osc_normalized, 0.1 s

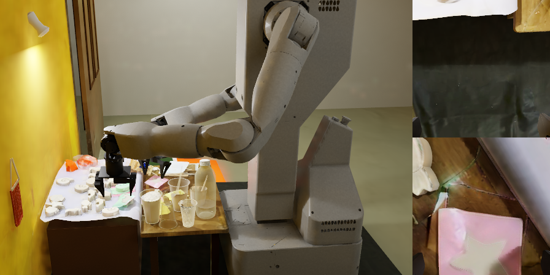R 472 -244 62, 12 18 -98, 82 -57 -1, 88. L 594 209 202, -1 -17 -98, -100 5 0, 89. Base. Camera 448 1697 940, -10 -93 -34, -99 11 0

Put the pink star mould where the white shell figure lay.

[0.003, 0.009, 0.004, 0.002, -0.004, 0.000, -1.00, 0.000, 0.000, 0.000, 0.000, 0.000, 0.000, -0.99, 0.000, 0.000, 0.000]
